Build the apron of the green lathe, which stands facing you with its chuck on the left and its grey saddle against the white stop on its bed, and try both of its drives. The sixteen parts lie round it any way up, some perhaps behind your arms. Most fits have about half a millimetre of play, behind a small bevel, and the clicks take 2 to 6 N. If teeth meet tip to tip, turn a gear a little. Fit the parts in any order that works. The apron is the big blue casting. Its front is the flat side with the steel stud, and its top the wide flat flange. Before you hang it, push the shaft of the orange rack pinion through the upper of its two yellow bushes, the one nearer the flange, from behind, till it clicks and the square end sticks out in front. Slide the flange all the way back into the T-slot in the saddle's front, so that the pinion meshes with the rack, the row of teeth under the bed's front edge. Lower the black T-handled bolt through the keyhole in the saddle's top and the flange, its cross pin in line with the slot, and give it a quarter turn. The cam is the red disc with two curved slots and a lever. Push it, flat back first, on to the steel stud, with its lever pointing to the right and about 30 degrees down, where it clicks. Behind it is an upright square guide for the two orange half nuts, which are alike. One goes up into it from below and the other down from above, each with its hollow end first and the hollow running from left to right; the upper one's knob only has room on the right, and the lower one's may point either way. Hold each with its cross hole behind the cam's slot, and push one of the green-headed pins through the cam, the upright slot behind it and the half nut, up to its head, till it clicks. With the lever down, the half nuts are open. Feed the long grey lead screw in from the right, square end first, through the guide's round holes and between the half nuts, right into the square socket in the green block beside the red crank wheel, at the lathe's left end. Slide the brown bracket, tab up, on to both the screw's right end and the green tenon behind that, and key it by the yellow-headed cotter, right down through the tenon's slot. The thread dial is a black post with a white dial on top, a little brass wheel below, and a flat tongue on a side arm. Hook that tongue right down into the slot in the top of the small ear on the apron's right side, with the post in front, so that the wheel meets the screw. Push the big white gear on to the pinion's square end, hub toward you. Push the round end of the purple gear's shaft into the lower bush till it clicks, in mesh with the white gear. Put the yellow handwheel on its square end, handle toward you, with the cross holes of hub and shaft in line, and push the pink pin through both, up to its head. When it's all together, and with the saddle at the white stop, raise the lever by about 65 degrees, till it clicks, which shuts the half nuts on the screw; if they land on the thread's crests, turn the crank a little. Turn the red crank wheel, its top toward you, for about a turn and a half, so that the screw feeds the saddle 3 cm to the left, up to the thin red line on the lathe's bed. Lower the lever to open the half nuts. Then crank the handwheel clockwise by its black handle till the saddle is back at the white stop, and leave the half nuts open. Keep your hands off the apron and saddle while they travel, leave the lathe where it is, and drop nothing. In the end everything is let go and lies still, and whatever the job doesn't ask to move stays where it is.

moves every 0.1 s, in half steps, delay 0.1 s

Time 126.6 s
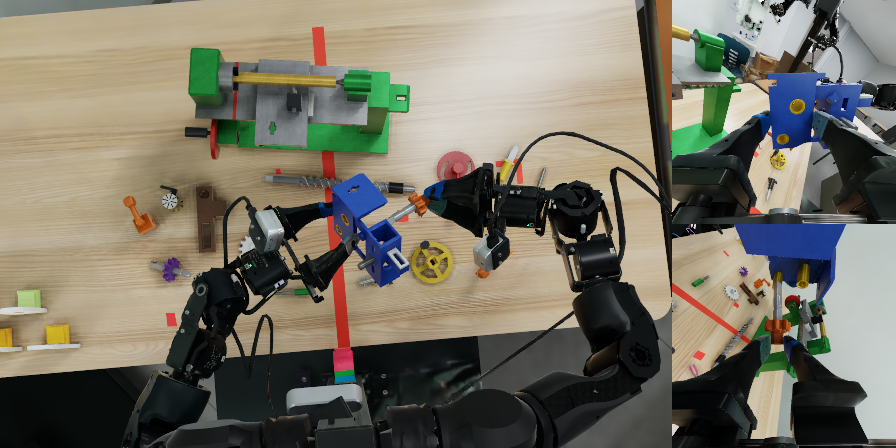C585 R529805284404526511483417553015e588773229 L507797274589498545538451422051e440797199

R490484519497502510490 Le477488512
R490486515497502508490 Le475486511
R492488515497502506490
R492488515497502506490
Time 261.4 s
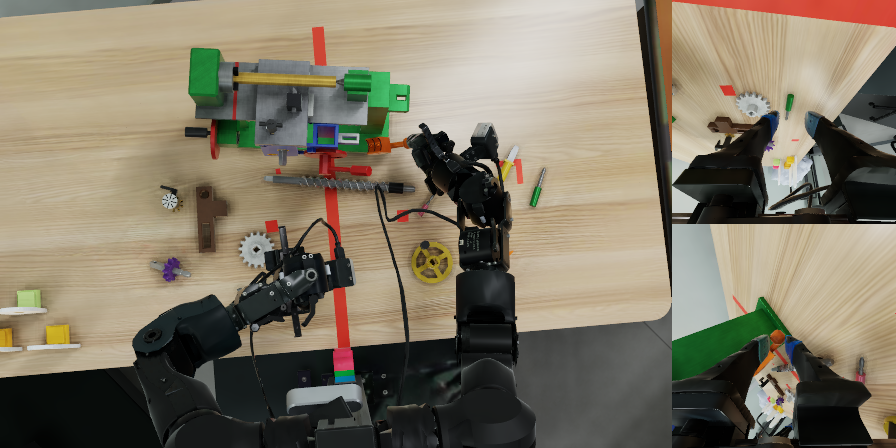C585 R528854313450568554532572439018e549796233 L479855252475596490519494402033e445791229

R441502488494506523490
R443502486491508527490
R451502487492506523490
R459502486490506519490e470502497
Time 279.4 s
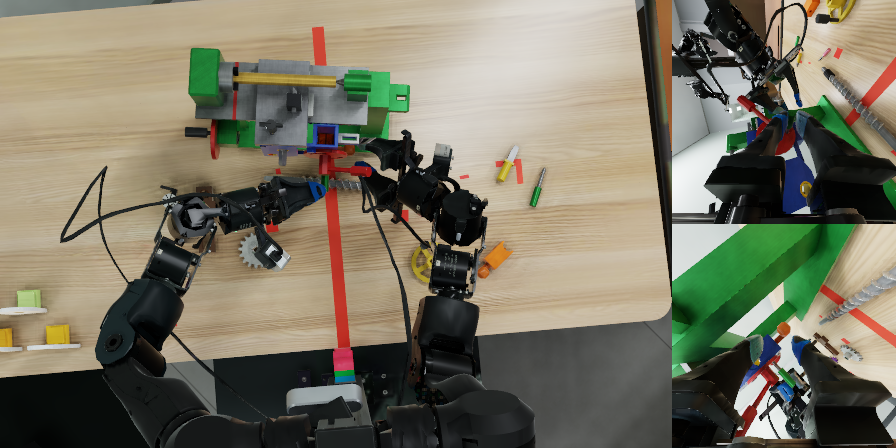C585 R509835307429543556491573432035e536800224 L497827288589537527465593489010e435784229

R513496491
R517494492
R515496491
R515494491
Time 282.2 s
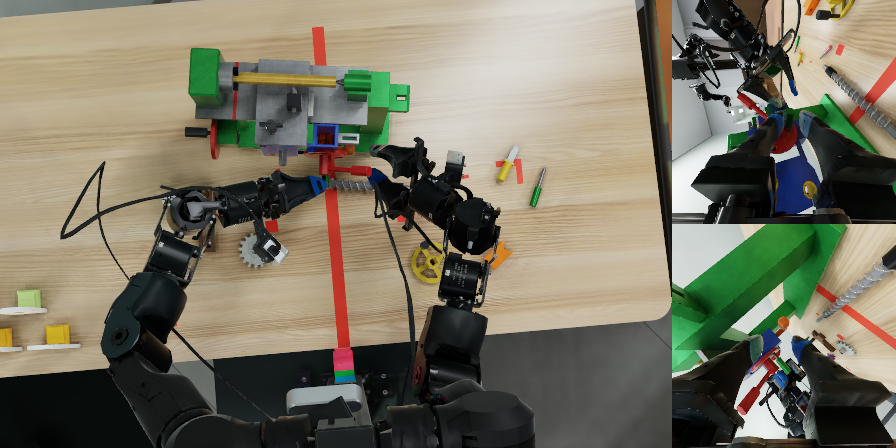C585 R513833304429543556491573432035e538801221 L497827289590536525465593491020e437784231

L499504488
L498506478
L498504476
L498508476498498502500
L500504482
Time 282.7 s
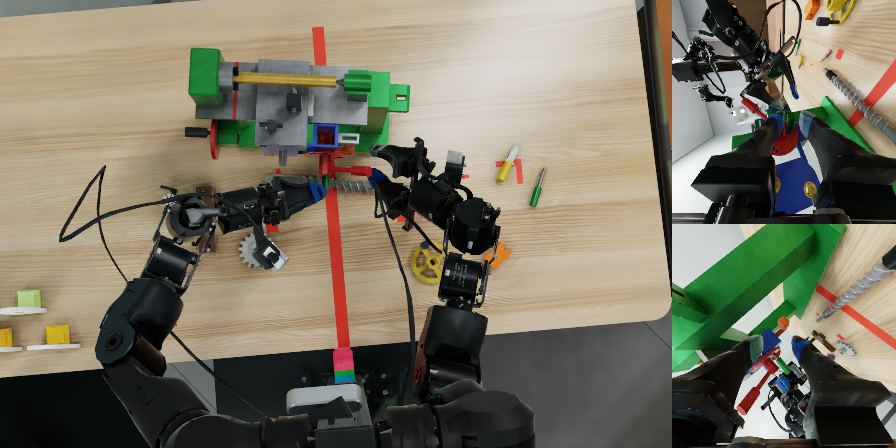C585 R513833304429543556491573432035e538801221 L497826287590535526466594492020e435784229

L500504484
L505506492
L510508499
L512508501
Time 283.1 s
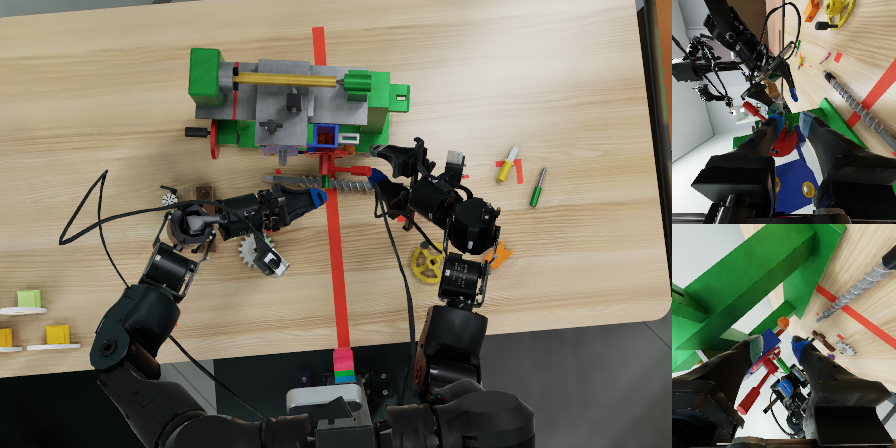C585 R513833304429543556491573432035e538801221 L498826285590535526466594492020e434784227

L508506499498500502480
L502504498498500502480
L500504498500500500492
hold
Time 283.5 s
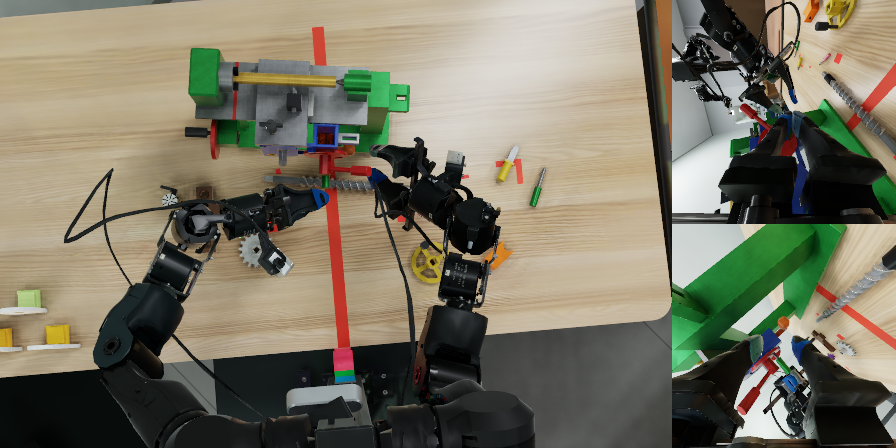C585 R513833304429543556491573432035e538801221 L499827285590536526465593491000e435784228

hold
hold
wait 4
L499500506
L499500512502496500500
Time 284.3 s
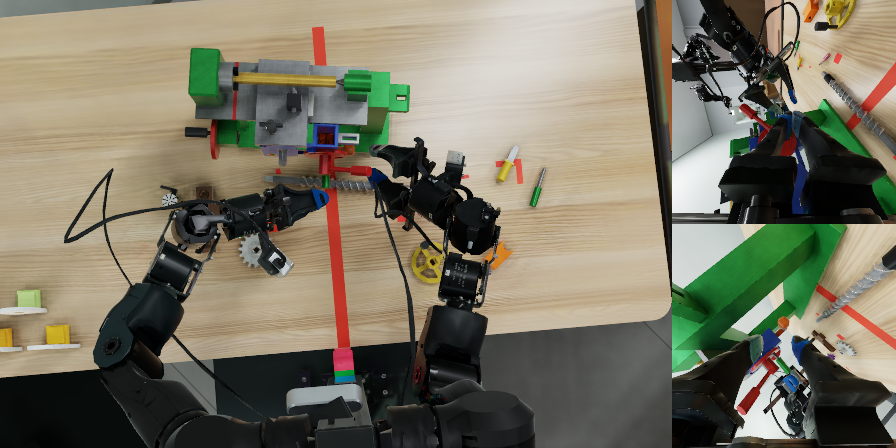C585 R513833304429543556491573432035e538801221 L499828285589536526465593491000e435785228

L498498516504494500500
L499496514
L501494514
L500496516
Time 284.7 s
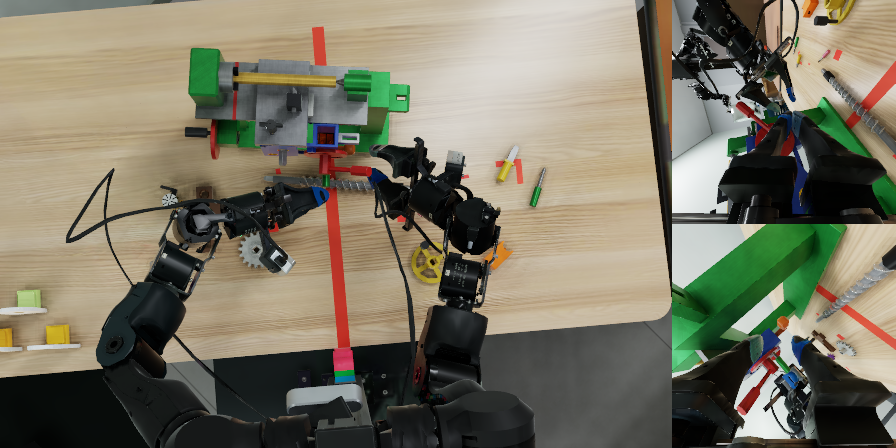C585 R513833304429543556491573432035e538801221 L499828286589536528465593491000e436785228

L500494520
L498494522
L498492524
L495488530504492496500
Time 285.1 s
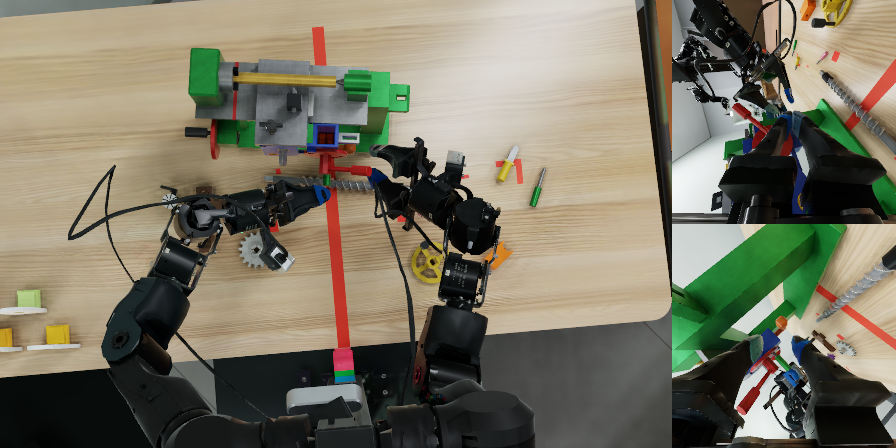C585 R513833304429543556491573432035e538801221 L499829287590537524464593491000e437785230

L495484534504488496500
L492482539504486496500
L492478543506484497500
L492478541506484497500
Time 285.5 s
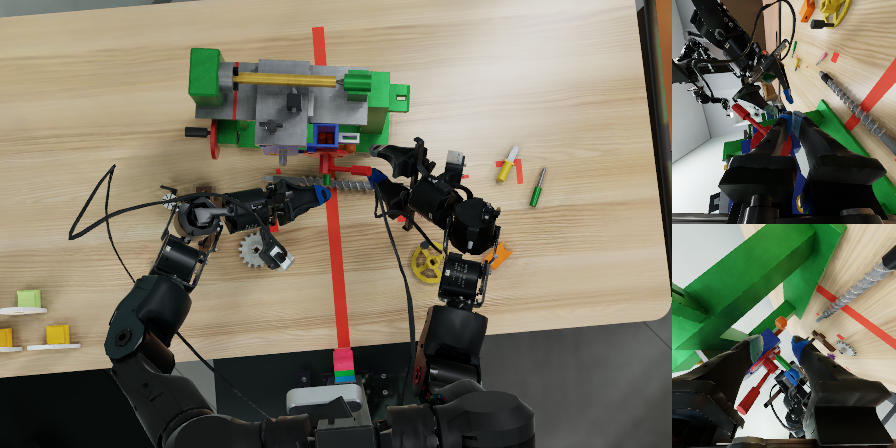C585 R513833304429543556491573432035e538801221 L499830287590537524464593491000e438785230

L500500500500500500500
hold
L500498504
L499496508
L497490510502494498500
L495484514502490498500
L495482514500488498500
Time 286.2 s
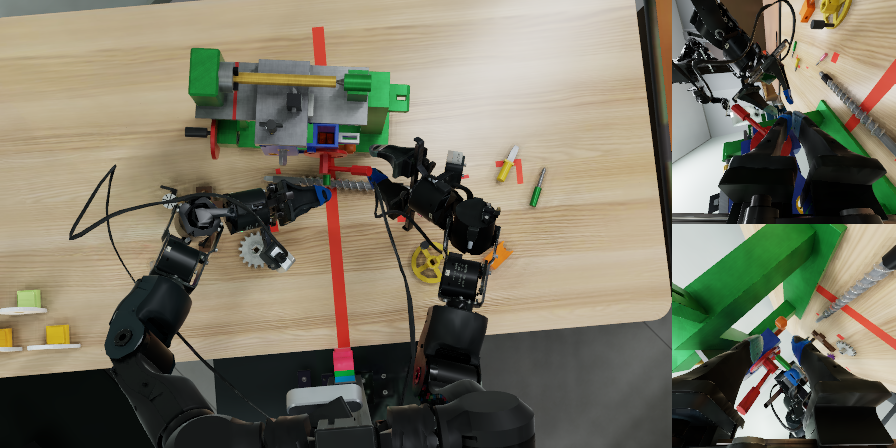C585 R513833304429543556491573432035e538801221 L500830287590537525464593491000e438785230

L493482513502490498500
L496486516
L498486520
L496488520
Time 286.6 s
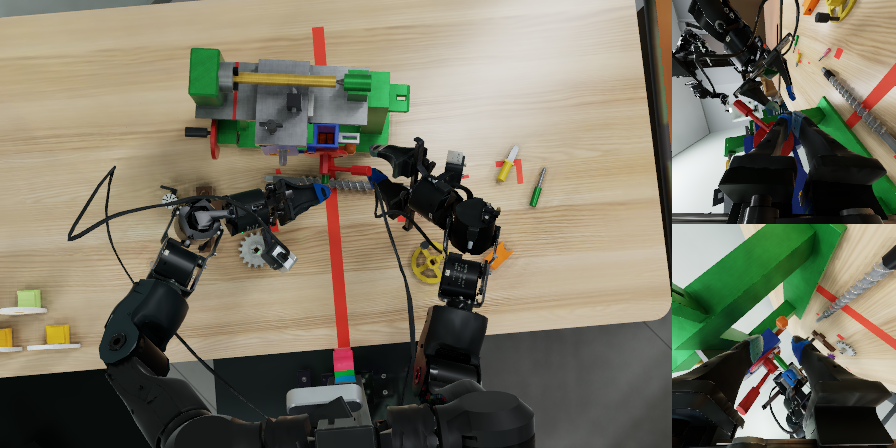C585 R513833304429543556491573432035e538801221 L499828288589537528465593489000e437785229

L498488522
L498488524
L498488522
L496488524504496496500
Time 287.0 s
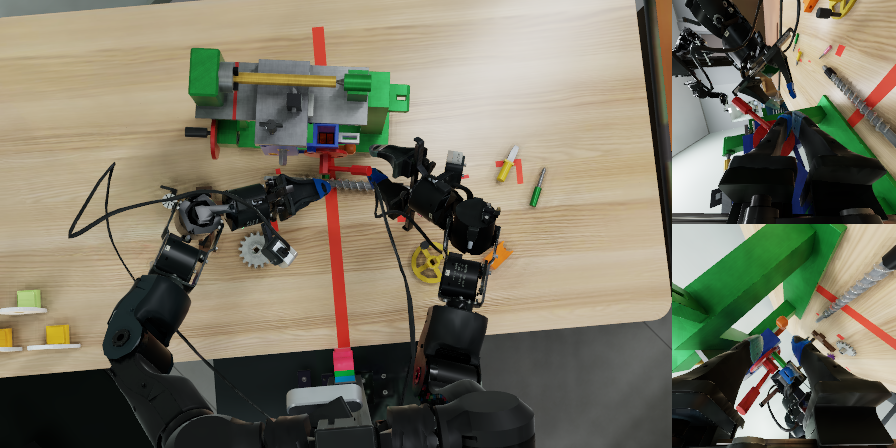C585 R513833304429543556491573432035e538801221 L499828289589537527465593489000e438785231

L493486527504492496500
L491482531504490496500
L490480535506488497500
L490478537506486497500
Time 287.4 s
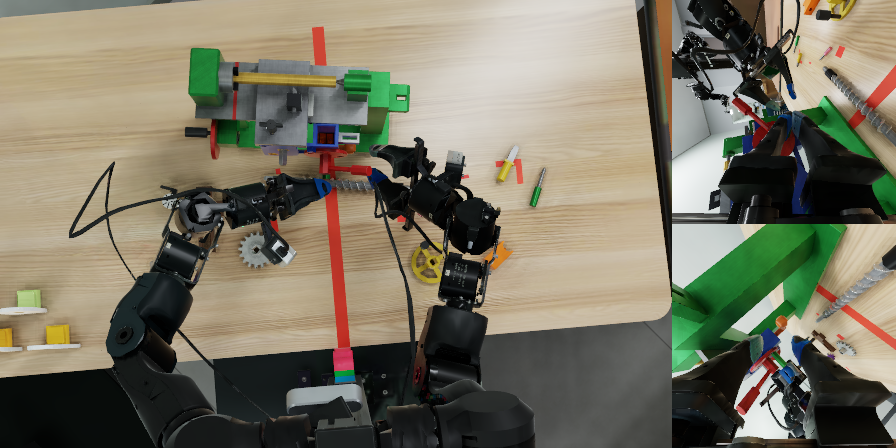C585 R513833304429543556491573432035e538801221 L500829289589536526465593490000e439785231

L490476541506484497500
L490476541506484497500
L488476541506484497500
L490476541506484497500
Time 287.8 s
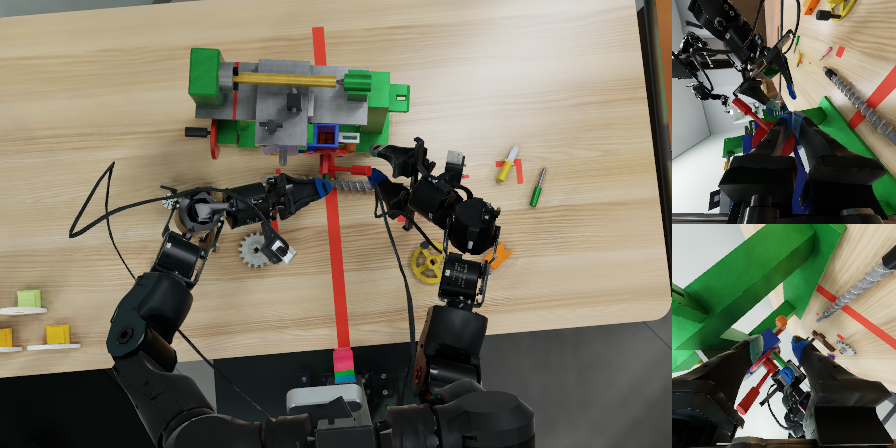C585 R513833304429543556491573432035e538801221 L500829289589536526465593490000e439785231

L490476541508484497500
L488476541508484497500
L488476541506484497500
L490476541506484497500
L488476541506484497500
R491488487509494495465 L489484513504490498500
R485476474517488492465 L487494487500496498500
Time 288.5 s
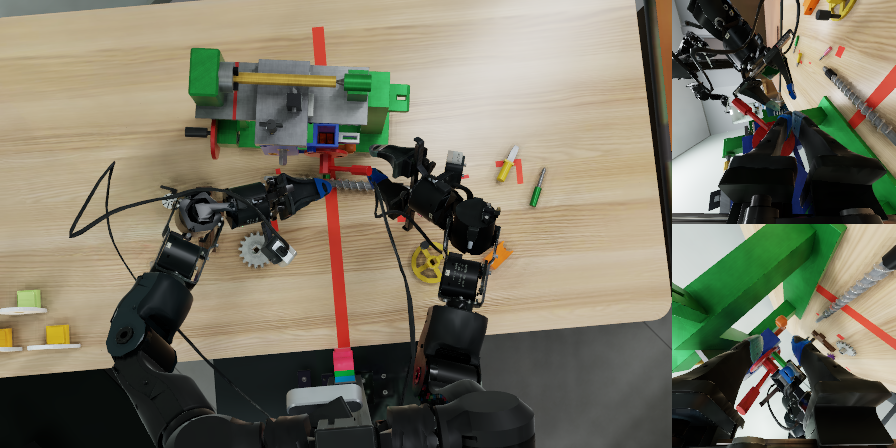C585 R513832303429543556492574433022e538801219 L500828289589537527465593489000e437785230

R478464462525482489478 L466486476493492493500
R476458457529480487500 L449480469485488486500
R474456455531480487500 L447484472478482484500
R476454455532480485500 L456486479474480481500
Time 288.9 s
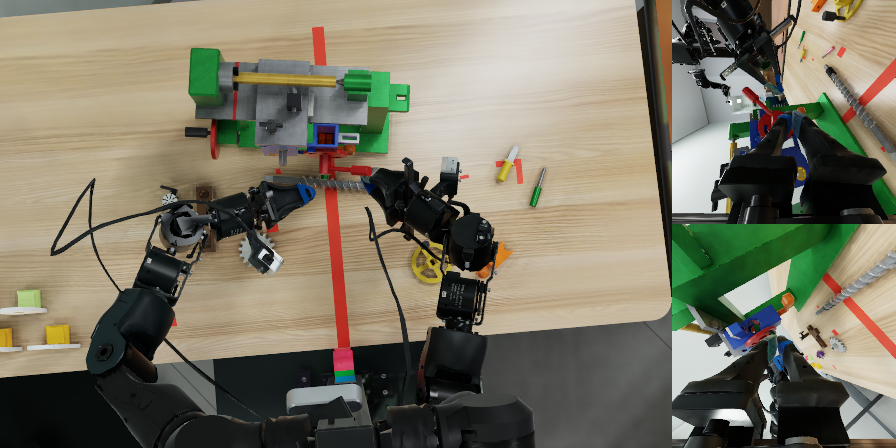C585 R509825297426539555505584446000e539802213 L492825286589533532472594481000e432784225

R476456455532480485500 L465484484474480479500
R476454455531480487500e530500461 L463484484476478479500
R478456456532480485500e538498464 L463486484476478479500
R478458456532480483500 L463488484474478479500
